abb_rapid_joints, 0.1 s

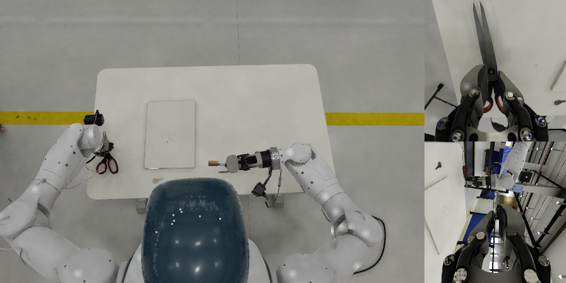R joints -45 -41 26 -80 -124 24 -70, 368 -83 219, -19 98 -3, -17 0 99, 7. L joints 38 -34 -26 -77 8 23 -62, 471 387 52, 18 -2 -98, 12 -99 4, 15. Camera 29 -18 1306, 36 -1 -93, 2 -100 2
T_ROB_R: MoveAbsJ [-44.5,-40.7,26.4,-79.7,-123.9,24.4,-70.4], vmax, fine, tool0;
T_ROB_R: g_MoveTo 6.5;
T_ROB_L: MoveAbsJ [37.8,-34.4,-26.0,-76.8,8.4,22.5,-62.2], vmax, fine, tool0;
T_ROB_L: g_MoveTo 14.9;

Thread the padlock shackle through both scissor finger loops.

T_ROB_R: g_MoveTo 0.0;
T_ROB_L: MoveAbsJ [38.2,-36.5,-24.7,-74.2,9.8,22.6,-61.2], vmax, fine, tool0;
T_ROB_L: g_MoveTo 0.0;
